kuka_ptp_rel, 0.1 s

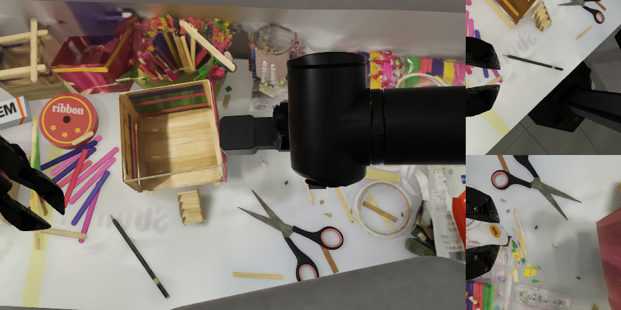R joints -81 -20 103 -106 -45 83 26, 375 -89 83, 4 -13 -99, 100 6 4, 31. L joints -6 74 -26 -100 2 -27 -82, 262 316 132, -32 -38 -87, -76 64 0, 21. Camera 153 36 897, 28 2 -96, 6 -100 0

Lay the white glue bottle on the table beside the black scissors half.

R: PTP_REL {A1 2.47, A2 1.15, A3 -3.70, A4 7.62, A5 -13.28, A6 -0.22, A7 -13.60}
R: GRIP(0.0)
L: GRIP(22.0)
